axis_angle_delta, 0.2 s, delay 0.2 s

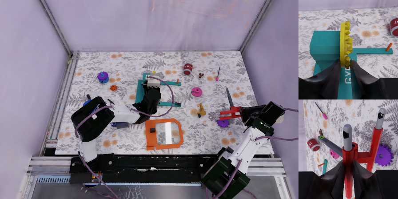R 230 -416 159, 72 -26 -64, -69 -22 -69, 14. L 382 11 156, 99 -6 -12, -6 -100 0, 14. Camera -194 15 965, 51 2 -86, 1 -100 -1

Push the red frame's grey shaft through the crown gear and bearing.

right position: 4.6 2.6 2.1; rotation: -0.55 -0.39 0.74 25.0; gripper: 0.0
left position: 0.0 0.0 0.0; gripper: 0.0
